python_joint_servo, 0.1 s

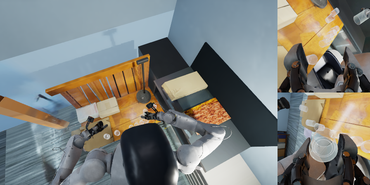R joints -29 -26 -6 -117 19 1 21, 331 -31 269, 20 83 -53, 48 -55 -68, 51. L joints 145 -41 -111 -110 6 -38 -28, 273 309 272, 57 -71 -42, -37 -68 64, 75. Camera 57 11 1359, 42 -1 -91, -4 -100 -1
right.servo_j([-0.504, -0.461, -0.109, -2.049, 0.324, 0.020, 0.363])
right.gripper.move(0.051)
left.servo_j([2.537, -0.720, -1.931, -1.925, 0.104, -0.668, -0.481])
left.gripper.move(0.075)

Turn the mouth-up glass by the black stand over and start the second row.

right.servo_j([-0.539, -0.477, -0.070, -2.052, 0.267, 0.066, 0.399])
right.gripper.move(0.010)
left.servo_j([2.551, -0.709, -1.960, -1.890, 0.142, -0.675, -0.490])
left.gripper.move(0.076)
